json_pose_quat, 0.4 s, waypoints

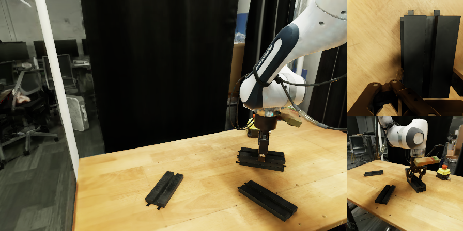R 516 -164 40, -1 0 -100, -60 80 1, 64. Camera 88 495 480, 79 -51 -35, -55 -83 -3
{"arm": {"position": [0.516, -0.164, 0.040], "rotation": [0.005, 0.314, -0.949, -0.001], "gripper": 0.064}}

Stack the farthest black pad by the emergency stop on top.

{"arm": {"position": [0.519, -0.167, 0.040], "rotation": [0.002, 0.322, -0.947, -0.003], "gripper": 0.024}}
